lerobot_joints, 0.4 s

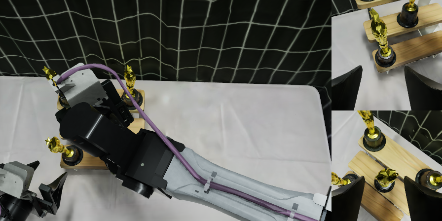R joints 62 92 72 -14 24 15, 269 141 205, 71 47 -52, 56 -83 1, 59. L joints 67 43 28 -75 72 91, 169 243 145, 87 -38 -32, -40 -92 -1, 63. Camera 51 5 815, 34 -1 -94, -4 -100 0
{"right_j1.pos": 61.6, "right_j2.pos": 92.5, "right_j3.pos": 72.2, "right_j4.pos": -14.4, "right_j5.pos": 23.8, "right_j6.pos": 14.8, "right_grip.pos": 68, "left_j1.pos": 66.9, "left_j2.pos": 43.1, "left_j3.pos": 28.3, "left_j4.pos": -75.3, "left_j5.pos": 71.6, "left_j6.pos": 90.5, "left_grip.pos": 73}

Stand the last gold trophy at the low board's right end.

{"right_j1.pos": 62.4, "right_j2.pos": 83.7, "right_j3.pos": 67.5, "right_j4.pos": -17.3, "right_j5.pos": 20.8, "right_j6.pos": 12.6, "right_grip.pos": 69, "left_j1.pos": 66.9, "left_j2.pos": 43.1, "left_j3.pos": 28.3, "left_j4.pos": -75.3, "left_j5.pos": 71.6, "left_j6.pos": 90.5, "left_grip.pos": 74}
